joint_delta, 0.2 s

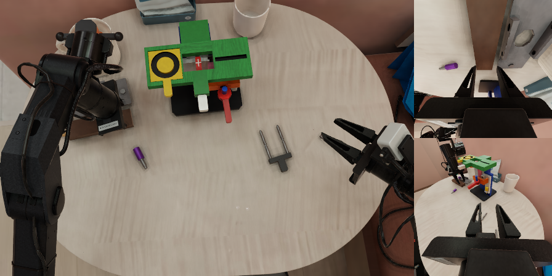R joints -2 102 -21 -65 47 -13, 356 -209 171, 66 72 -22, 74 -68 -3, 27. L joints -13 147 -131 66 -13 -112, 457 185 34, 5 -24 -97, 99 17 1, 44. Camera 159 26 910, 26 -1 -97, -6 -100 0

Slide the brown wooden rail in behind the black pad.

R500500500500500500501 L494501536467500499501
